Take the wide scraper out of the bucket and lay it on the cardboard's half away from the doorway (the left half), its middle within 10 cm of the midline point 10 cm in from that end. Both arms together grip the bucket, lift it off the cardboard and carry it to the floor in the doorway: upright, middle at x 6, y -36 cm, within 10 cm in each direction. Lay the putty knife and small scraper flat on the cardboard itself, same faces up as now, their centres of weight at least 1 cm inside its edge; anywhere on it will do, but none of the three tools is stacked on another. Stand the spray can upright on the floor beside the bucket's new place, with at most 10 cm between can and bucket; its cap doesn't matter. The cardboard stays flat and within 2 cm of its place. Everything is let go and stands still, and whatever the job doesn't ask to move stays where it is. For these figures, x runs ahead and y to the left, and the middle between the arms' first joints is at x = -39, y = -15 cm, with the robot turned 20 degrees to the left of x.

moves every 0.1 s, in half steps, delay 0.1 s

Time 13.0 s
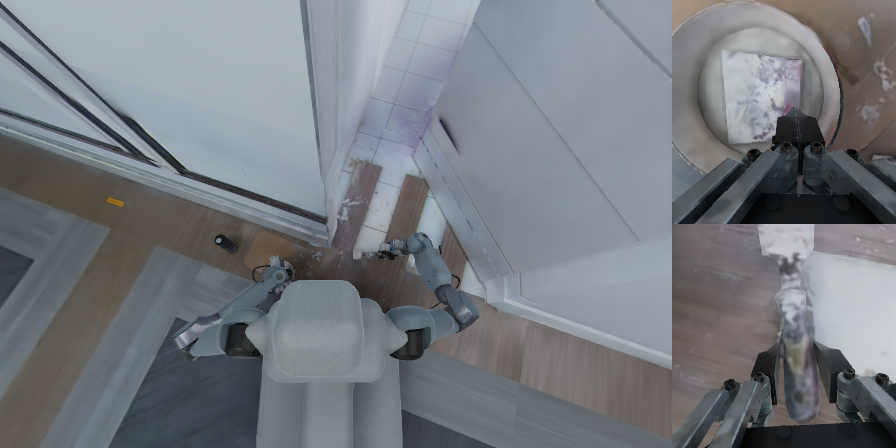C571 R555877329454588504512502599030e606765250 L435864305492597521596502527000e376764229

L499494506
L502516504491500505526
L502540502483500508526
L506552503485500507521
L500548500489500507506
L500538498491500505500e510510539
L500522502e496498538
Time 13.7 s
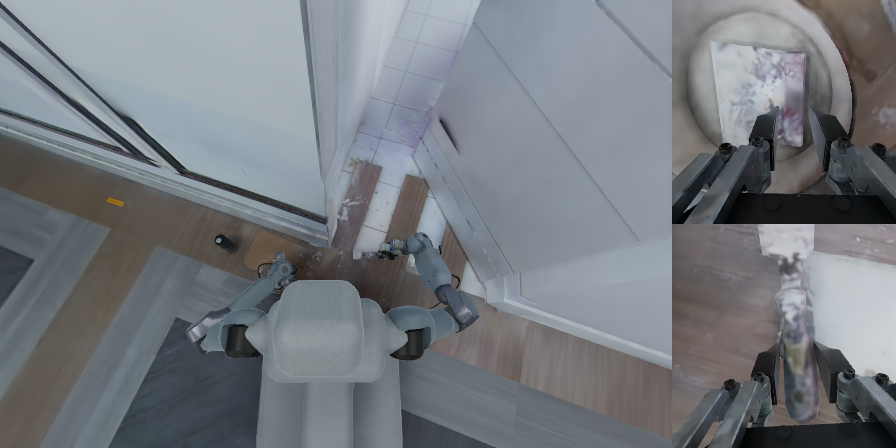C571 R555877329454588504512502599030e606765250 L436873305487599511596509527026e382770234

L493518505
L498520502
L498520498
L502516500e498498518
L502516502e496496520
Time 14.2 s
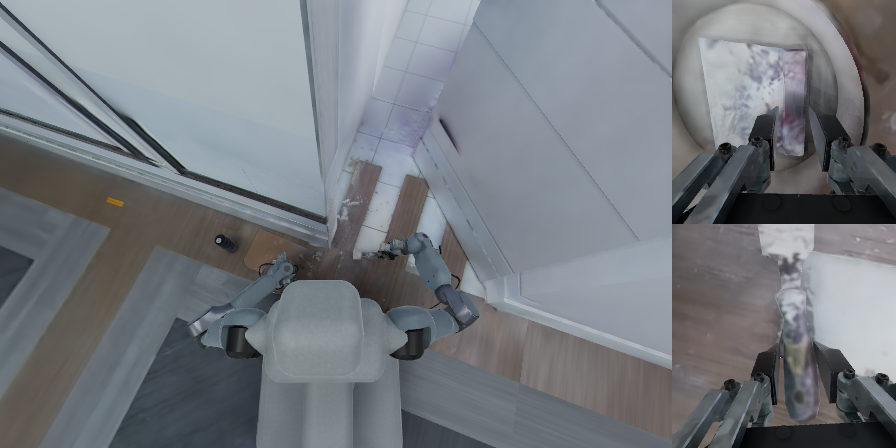C571 R555877329454588504512502599030e606765250 L436878305487599510596510526026e382771238

L498512502
L498510500
L498512502
L500508502
hold
